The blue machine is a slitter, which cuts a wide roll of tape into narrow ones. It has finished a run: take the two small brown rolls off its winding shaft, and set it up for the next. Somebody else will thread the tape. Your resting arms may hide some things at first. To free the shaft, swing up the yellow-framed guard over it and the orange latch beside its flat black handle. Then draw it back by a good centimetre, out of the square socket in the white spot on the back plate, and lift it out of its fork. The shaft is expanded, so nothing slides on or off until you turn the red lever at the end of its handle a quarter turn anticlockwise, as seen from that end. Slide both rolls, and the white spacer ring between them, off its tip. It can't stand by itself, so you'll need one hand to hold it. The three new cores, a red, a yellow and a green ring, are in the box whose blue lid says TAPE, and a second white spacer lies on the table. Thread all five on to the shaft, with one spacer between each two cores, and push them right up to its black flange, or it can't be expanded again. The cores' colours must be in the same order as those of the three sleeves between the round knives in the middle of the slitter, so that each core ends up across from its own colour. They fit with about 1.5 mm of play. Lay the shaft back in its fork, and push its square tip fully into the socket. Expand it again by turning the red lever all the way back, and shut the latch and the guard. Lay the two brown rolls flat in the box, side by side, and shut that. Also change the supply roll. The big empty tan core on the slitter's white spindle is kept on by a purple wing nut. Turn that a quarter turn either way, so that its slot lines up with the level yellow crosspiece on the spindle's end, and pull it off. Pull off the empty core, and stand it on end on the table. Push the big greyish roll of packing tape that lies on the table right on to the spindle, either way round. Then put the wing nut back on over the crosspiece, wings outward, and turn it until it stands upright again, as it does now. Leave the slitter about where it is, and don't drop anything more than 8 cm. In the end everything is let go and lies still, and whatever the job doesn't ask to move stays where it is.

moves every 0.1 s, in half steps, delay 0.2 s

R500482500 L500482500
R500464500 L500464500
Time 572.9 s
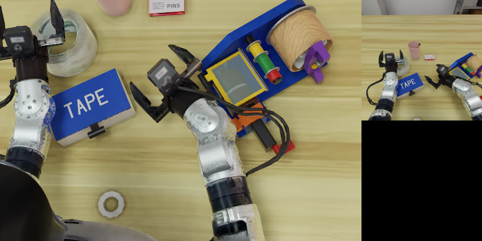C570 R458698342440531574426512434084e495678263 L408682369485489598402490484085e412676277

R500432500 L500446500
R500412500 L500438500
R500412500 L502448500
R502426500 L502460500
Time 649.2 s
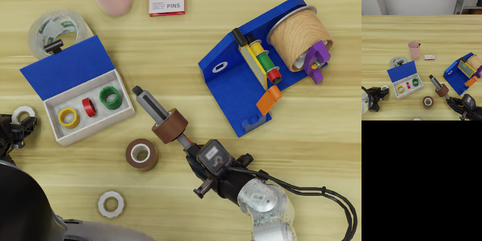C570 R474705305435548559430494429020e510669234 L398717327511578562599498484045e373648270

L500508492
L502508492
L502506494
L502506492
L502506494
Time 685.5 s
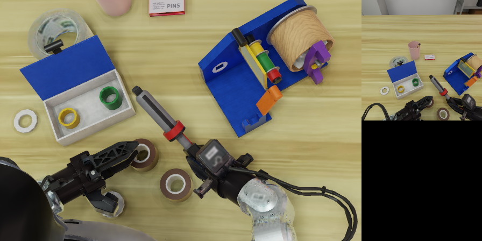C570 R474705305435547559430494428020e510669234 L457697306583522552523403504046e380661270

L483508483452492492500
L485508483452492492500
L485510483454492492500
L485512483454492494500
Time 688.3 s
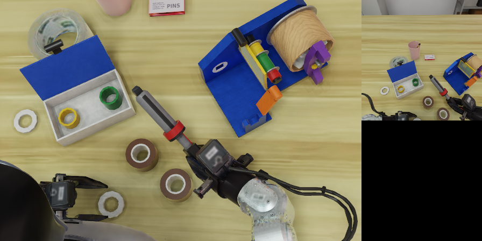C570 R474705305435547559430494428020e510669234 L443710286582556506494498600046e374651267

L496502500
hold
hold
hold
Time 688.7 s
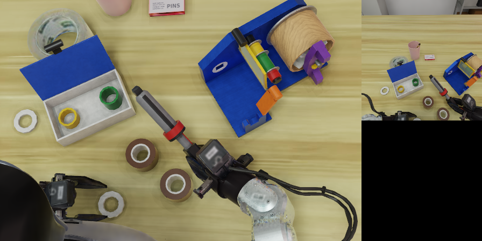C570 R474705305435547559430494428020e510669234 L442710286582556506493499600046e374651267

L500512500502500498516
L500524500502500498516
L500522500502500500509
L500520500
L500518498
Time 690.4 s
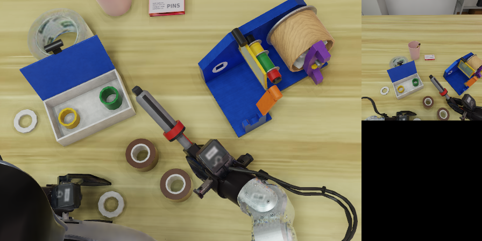C570 R474705305435547559430494428020e510669234 L442718287583556508492499600061e377657267

L500502496
hold
hold
hold
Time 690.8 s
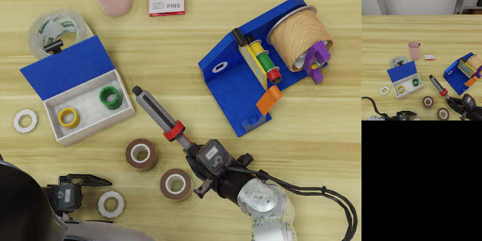C570 R474705305435547559430494428020e510669234 L442718287583556507492498600061e377658267

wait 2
L498502500500500500495
L498502500500500500495
L498502500500500500494
L498502502500498500494
L498502502500498500494
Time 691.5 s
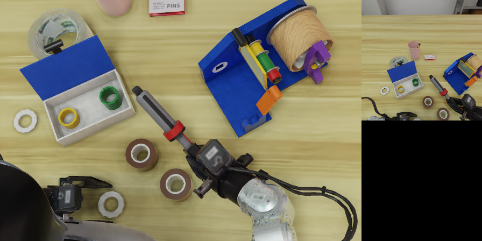C570 R474705305435547559430494428020e510669234 L442718286583555507493498600057e377658267

L500502502500498500494
L500500502500500500494
L500500502500500500494
L498500502500500500494
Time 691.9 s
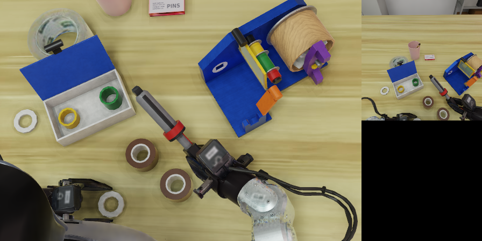C570 R474705305435547559430494428020e510669234 L442718286583555507493498600049e377658267

L498500502500500500494
L500500502500500500494
L500500502500500500495
L500500502500500500495
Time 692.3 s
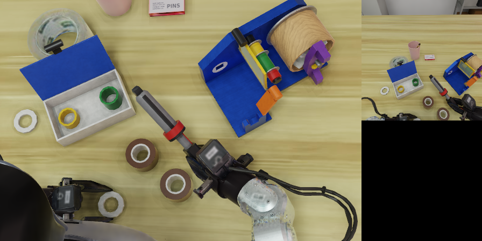C570 R474705305435547559430494428020e510669234 L442718286583555507493498600045e377658267

L500500500500500500507
hold
hold
hold
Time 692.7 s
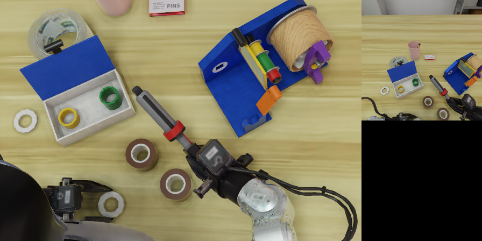C570 R474705305435547559430494428020e510669234 L442718286583555507493498600045e377658267

L500492500
L500484500
L500478500
L504472502
L508468506502498494500
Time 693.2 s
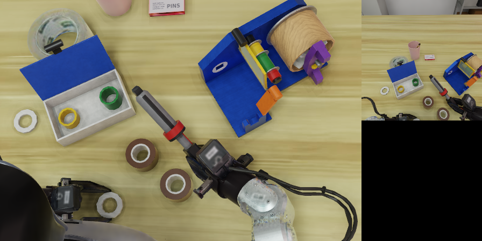C570 R474705305435547559430494428020e510669234 L441718286582557506493499600045e376657267

L512464509501498490500
L515464519497496488500
L515464525493496486500
L516460537487494483500
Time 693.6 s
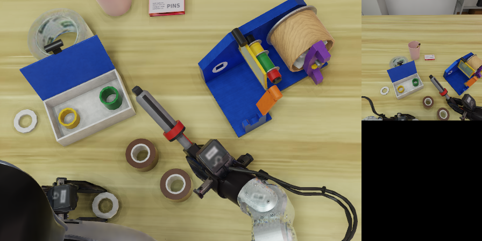C570 R474705305435547559430494428020e510669234 L441716286581558506492500600045e375654267

L512456543483492481500
L513450555477488477500
L515442561475484473500
L516438571470482471500
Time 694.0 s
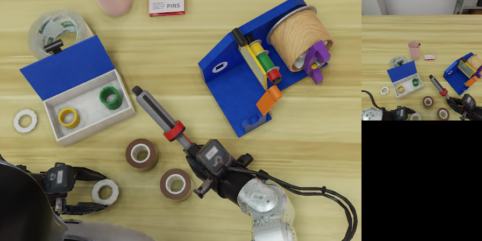C570 R474705305435547559430494428020e510669234 L442711291584554504489511599045e375653269

L516434573470482469500
L518434577468482470500
L516434577470482469500
L514434577470482469500
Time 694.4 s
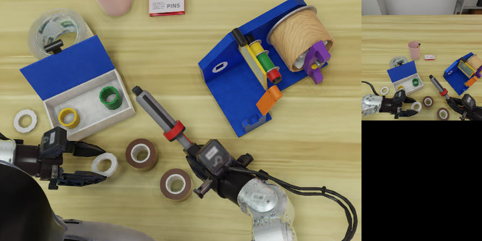C570 R474705305435547559430494428020e510669234 L443703302590544502482532593045e377653274

L514436575470482467500
L516436575470482467500
L518436575472480469500
L524440569474482471500
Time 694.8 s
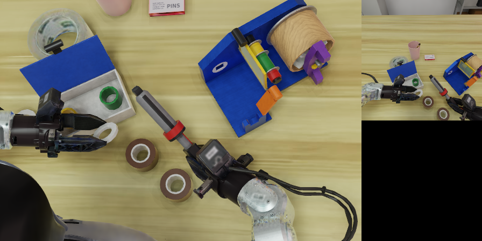C570 R474705305435547559430494428020e510669234 L445695313595530503480555581045e380654279

L525448561479484473500
L525456551483488477500
L522462543489490481500
L522466537493492484500
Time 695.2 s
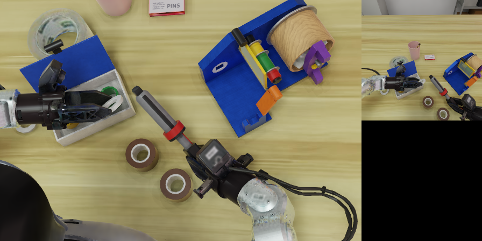C570 R474705305435547559430494428020e510669234 L449689322598519507481572567045e384655284

L522468531495494486500
L520468529499494488500
L517470527499494488500
L517470527501494490500
